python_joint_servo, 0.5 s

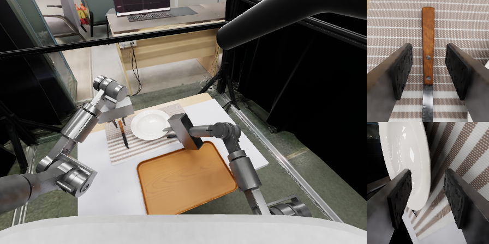R joints 131 -105 -99 -60 29 63 47, 602 73 49, 46 65 -60, -36 -49 -80, 33. L joints -130 -96 117 -73 -1 101 -51, 669 323 41, 25 10 -96, 41 -91 1, 34. Torso joints 114. Base. Camera 60 -1 708, 68 0 -73, 0 -100 0
right.servo_j([2.294, -1.834, -1.723, -1.053, 0.513, 1.098, 0.814])
right.gripper.move(0.033)
left.servo_j([-2.261, -1.683, 2.050, -1.277, -0.015, 1.758, -0.896])
left.gripper.move(0.034)
torso.move(0.114)
base.move(0.000, 0.000, 0.000)

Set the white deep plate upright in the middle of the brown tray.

right.servo_j([2.358, -1.830, -1.807, -0.912, 0.566, 0.988, 0.842])
right.gripper.move(0.032)
left.servo_j([-2.244, -1.662, 2.085, -1.254, -0.035, 1.709, -0.921])
left.gripper.move(0.033)
